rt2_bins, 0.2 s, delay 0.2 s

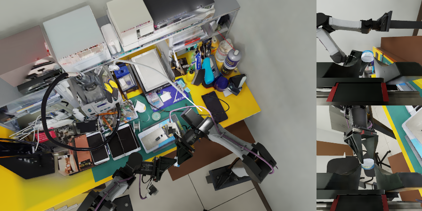R 124 -58 147, -39 84 -39, 56 -12 -82, 43. L 115 -31 142, -37 -92 -14, -1 16 -99, 41. Camera 22 52 1463, 26 -7 -96, -27 -96 -1

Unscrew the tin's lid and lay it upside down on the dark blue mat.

0 128 128 128 118 103 124 255 128 128 128 139 154 132 255
